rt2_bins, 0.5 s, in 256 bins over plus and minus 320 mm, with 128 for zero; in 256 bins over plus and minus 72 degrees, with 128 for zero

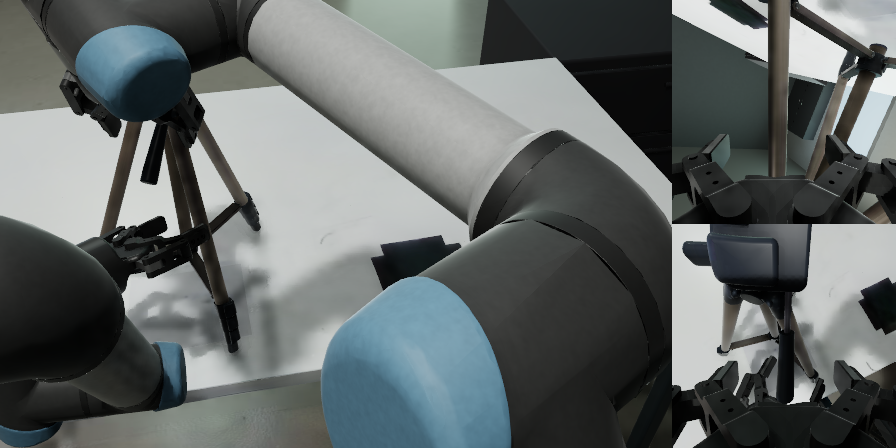R 684 192 334, 39 -17 -90, -39 -92 0, 85. L 678 177 192, 62 -78 -11, 71 62 -35, 85. Camera -65 107 804, 75 -13 -64, -17 -99 0

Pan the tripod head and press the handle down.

0 124 130 138 128 128 128 0 124 133 136 128 128 128 0
